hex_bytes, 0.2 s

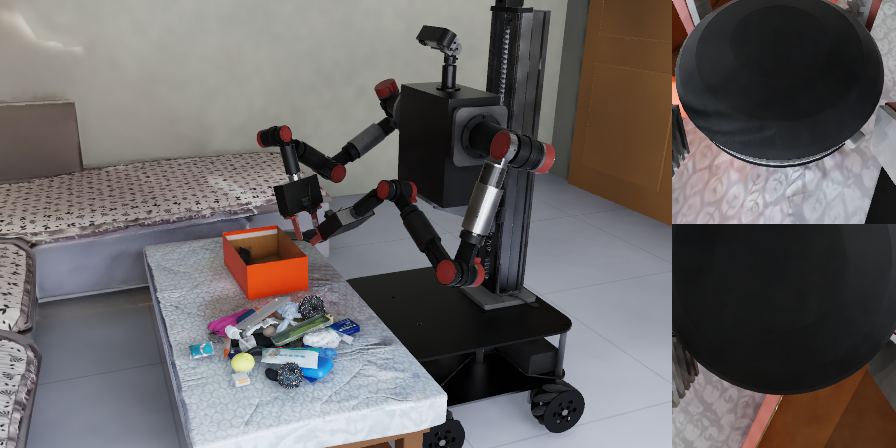R -82 698 1842, 23 96 -18, -67 3 -74, 65. L -36 700 1800, -56 65 51, 67 0 74, 70. Camera 869, 0 34 94, 100 0 0

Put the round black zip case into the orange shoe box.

8008008008008008002C880880F76A7F9802800003
